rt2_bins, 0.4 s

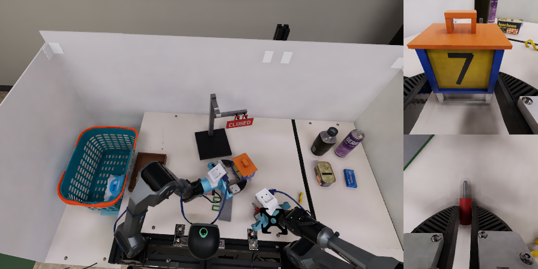R 145 -183 19, 35 24 -91, 57 -82 0, 16. L 296 -91 50, 49 -83 -25, -86 -51 -1, 80. Camera -142 44 952, 57 2 -82, 6 -100 1

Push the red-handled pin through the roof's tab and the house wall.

0 142 131 167 125 128 124 255 128 128 128 128 128 128 152
